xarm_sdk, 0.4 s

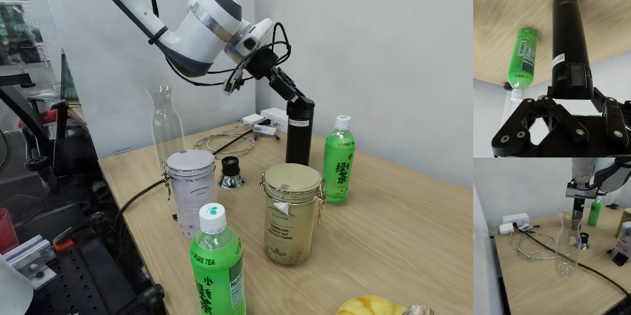R 686 -24 214, 44 -57 -69, 79 61 0, 63. Camera 126 -414 394, 58 68 -44, 74 -67 -5
arm.set_servo_cartesian([686.3, -24.4, 214.0, -179.8, 46.0, 128.0])
arm.set_gripper_position(610)

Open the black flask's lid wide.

arm.set_servo_cartesian([685.4, -24.5, 216.3, -180.0, 42.1, 127.8])
arm.set_gripper_position(227)
